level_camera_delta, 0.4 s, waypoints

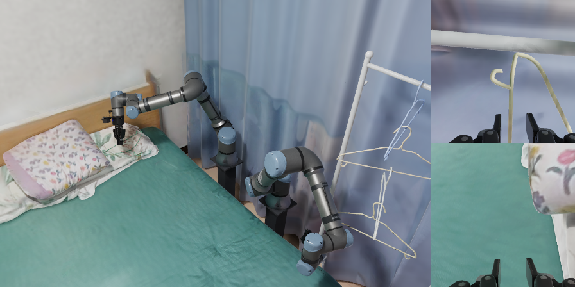R -603 1363 1907, 5 85 -52, -62 43 65, 30. L 586 1385 1230, 65 1 76, -5 -100 6, 30. Camera 1598, 0 58 81, 100 0 0

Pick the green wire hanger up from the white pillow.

R493555692516494533499 L500500500500500500499
